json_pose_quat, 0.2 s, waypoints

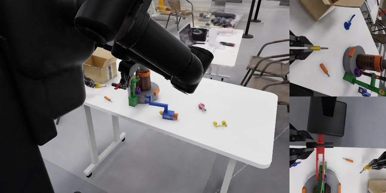R 293 -12 181, -3 26 -96, 99 11 0, 16. L 370 291 57, 51 -51 -69, -73 -68 -5, 6. Camera -345 -555 631, 70 48 -52, 56 -83 -1
{"right": {"position": [0.293, -0.012, 0.181], "rotation": [0.098, -0.661, -0.739, -0.088], "gripper": 0.016}, "left": {"position": [0.370, 0.291, 0.057], "rotation": [0.137, 0.839, -0.378, 0.368], "gripper": 0.006}}

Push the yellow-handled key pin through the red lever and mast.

{"right": {"rotation": [0.099, -0.661, -0.739, -0.088], "gripper": 0.000}, "left": {"position": [0.368, 0.277, 0.066], "rotation": [0.099, 0.809, -0.413, 0.406], "gripper": 0.000}}
